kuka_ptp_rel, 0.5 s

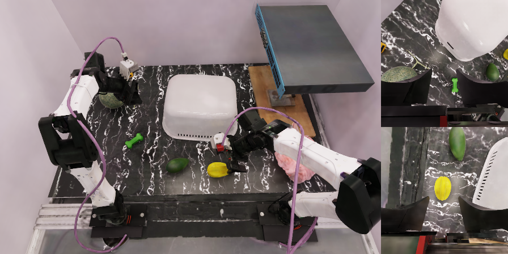R joints 34 76 49 -43 -40 -59, 172 -91 103, -13 67 -73, 98 17 -2, 82. L joints 6 107 92 -47 42 42, 440 264 162, 43 -62 -66, -75 -65 13, 66. Camera -116 24 852, 50 2 -86, 0 -100 -2

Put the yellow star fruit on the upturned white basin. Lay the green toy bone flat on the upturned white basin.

R: GRIP(83.4)
L: PTP_REL {A1 7.22, A2 -21.83, A3 -28.82, A4 3.54, A5 -0.99, A6 10.16}
L: GRIP(66.3)
